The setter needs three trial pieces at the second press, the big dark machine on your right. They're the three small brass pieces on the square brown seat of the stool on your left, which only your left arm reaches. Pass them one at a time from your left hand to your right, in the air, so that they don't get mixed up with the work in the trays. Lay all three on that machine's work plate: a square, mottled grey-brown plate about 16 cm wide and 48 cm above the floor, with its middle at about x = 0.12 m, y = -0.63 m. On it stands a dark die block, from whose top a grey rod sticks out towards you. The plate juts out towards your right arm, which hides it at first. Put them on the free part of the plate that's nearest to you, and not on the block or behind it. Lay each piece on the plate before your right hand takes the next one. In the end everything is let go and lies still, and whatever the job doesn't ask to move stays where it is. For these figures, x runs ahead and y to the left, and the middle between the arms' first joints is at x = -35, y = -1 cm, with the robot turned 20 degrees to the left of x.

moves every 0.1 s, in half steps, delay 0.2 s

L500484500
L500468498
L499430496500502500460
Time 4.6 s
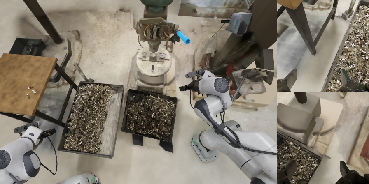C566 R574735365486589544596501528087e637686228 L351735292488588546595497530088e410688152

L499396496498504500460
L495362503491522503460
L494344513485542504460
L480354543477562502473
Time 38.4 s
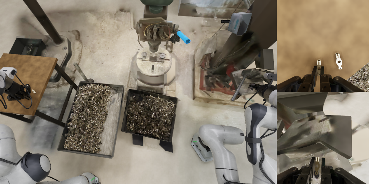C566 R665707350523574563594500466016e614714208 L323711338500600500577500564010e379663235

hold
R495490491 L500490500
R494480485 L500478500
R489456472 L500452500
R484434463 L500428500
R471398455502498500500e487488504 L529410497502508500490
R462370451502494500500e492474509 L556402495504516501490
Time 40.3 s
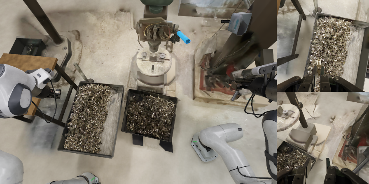C566 R603668337470576558593509537033e634702215 L388690328506598518600494498010e390659203

R336518450491428507500 L670500454517574483490
R339522444491428507500 L670500454516574480490
R342526437491430505500 L670498452516574478490
R343528433491432505500 L671498450514574478490
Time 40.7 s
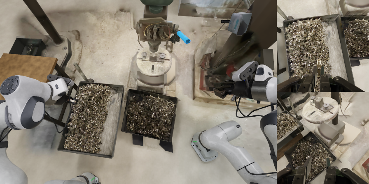C566 R577669328449576539572514568033e645698222 L414691321519596521592490463010e389661194

R344526425491434505500 L669498448512574478490
R345526419491436505500 L670496446510574475490
R354526414491440503500 L668496441508572475490
R361526411493444503500e533448583 L669498439506570475490
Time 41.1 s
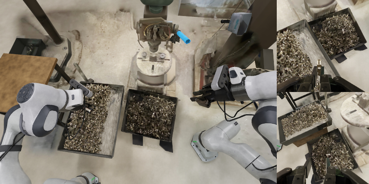C566 R553672315438577514542518589033e653692231 L439692313534593516572485432010e387662190

R375526412493450503500e523452577 L665498439504566476490
R385524413493456503500 L660500440504564476490
R400524418494464501500 L651500445502558478490
R411524426496470501500 L643502449500554478490
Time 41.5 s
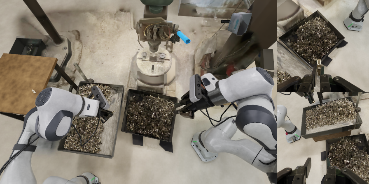C566 R532676300437577492515522596033e655684241 L463693302546589505545481413010e385661191

R423526438498480502500 L630502453497548479490
R432526448500486502500 L619500455497542481490
R444530462500494502500 L604498459497536483490
R452532472 L594494461499532484490
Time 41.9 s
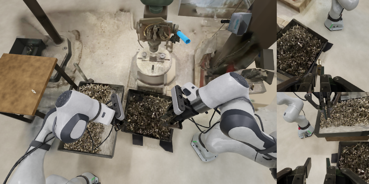C566 R519680289439577481501524597033e654679247 L481696293551586493523478405010e385661195

R464534484 L581492467498528486490
R471536491 L572490472498524486490
R480534497 L563488476498520486490
R486530500499504504500 L556488481498518487490
